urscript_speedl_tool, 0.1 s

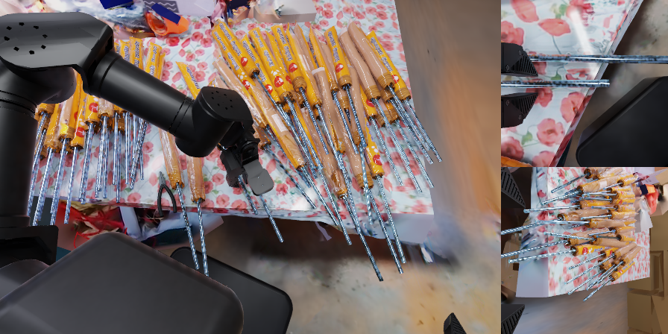R 393 514 -52, 2 59 81, 100 1 -4, 108. L -28 717 261, -1 100 0, -90 -1 -43, 21. Camera 753, 0 92 39, 100 0 0

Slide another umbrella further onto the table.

speedl(in_tool([0.000, 0.000, 0.000, 0.00, 0.00, 0.00]), a=5) # right
rq_move(0) # right
speedl(in_tool([0.039, 0.152, -0.146, -0.03, 0.03, 0.24]), a=5) # left
rq_move(204) # left
